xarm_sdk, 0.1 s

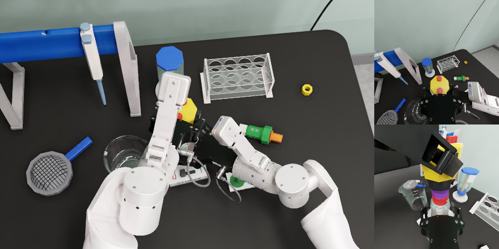R 536 -53 91, 59 75 -31, 79 -62 0, 71. L 535 -46 226, 77 -29 -56, -36 -93 -1, 56. Camera 179 -19 1007, 39 -4 -92, -11 -99 0
right.set_servo_cartesian([536.2, -52.5, 90.9, 180.0, -72.2, 52.0])
right.set_gripper_position(845)
left.set_servo_cartesian([535.4, -45.9, 225.7, -179.4, -55.9, -21.6])
left.set_gripper_position(669)

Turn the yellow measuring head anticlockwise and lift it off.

right.set_servo_cartesian([514.6, -78.6, 109.2, 180.8, -70.8, 49.4])
left.set_servo_cartesian([515.9, -16.1, 235.5, -180.1, -55.9, -23.6])
left.set_gripper_position(521)
